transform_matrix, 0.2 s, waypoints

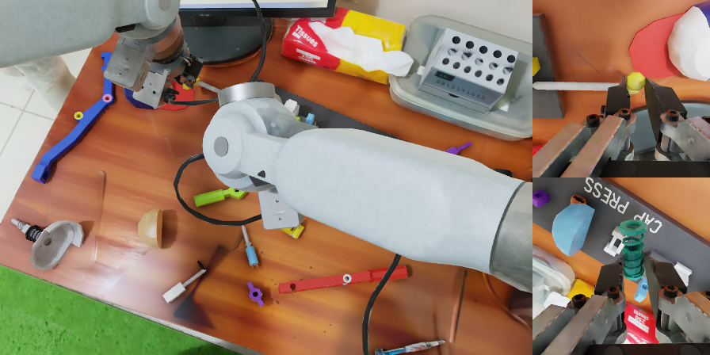R 525 21 108, 39 -18 -90, -34 88 -33, 15. L 596 270 61, 16 -1 -99, 11 99 1, 14. Camera 240 4 842, 29 10 -95, 32 -95 0
right matrix: -0.858 -0.340 0.386 0.525 -0.433 0.882 -0.185 0.021 -0.278 -0.326 -0.904 0.108; gripper: 0.015
left matrix: -0.981 0.107 0.164 0.596 0.107 0.994 -0.008 0.270 -0.164 0.009 -0.986 0.061; gripper: 0.014

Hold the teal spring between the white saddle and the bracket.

right matrix: -0.781 -0.473 0.408 0.536 -0.562 0.818 -0.127 0.042 -0.273 -0.328 -0.904 0.109; gripper: 0.000
left matrix: -0.981 0.107 0.164 0.596 0.108 0.994 -0.008 0.270 -0.164 0.009 -0.986 0.061; gripper: 0.000
